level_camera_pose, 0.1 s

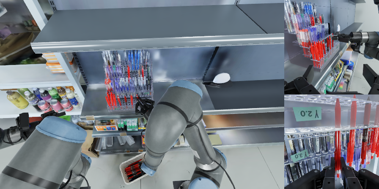R -31 702 526, -55 -2 84, -84 0 -55, 11. L -367 641 351, 87 18 46, 47 0 -88, 88. Camera 1525, -1 78 62, 100 1 0
R492675382445498584416500445011 L408660338587518546547500412088

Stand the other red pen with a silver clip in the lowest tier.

R492677382445497584416500445000
